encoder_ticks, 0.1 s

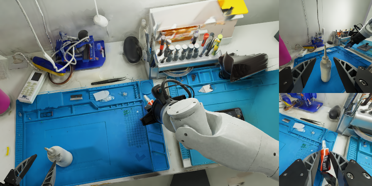R joints -74 -47 38 -115 74 41 -48, 388 -87 38, 54 21 -81, 35 -94 0, 25. L joints 139 -95 -126 -125 -9 -3 -61, 250 230 142, 83 -49 -27, -51 -86 0, 50. Camera 95 13 851, 39 -7 -92, -18 -98 0
1201,1516,2484,737,2886,2517,1500,25,3627,965,620,625,1946,2017,1356,50

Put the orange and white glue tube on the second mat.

1202,1516,2484,734,2883,2515,1501,0,3627,965,620,625,1946,2017,1356,50
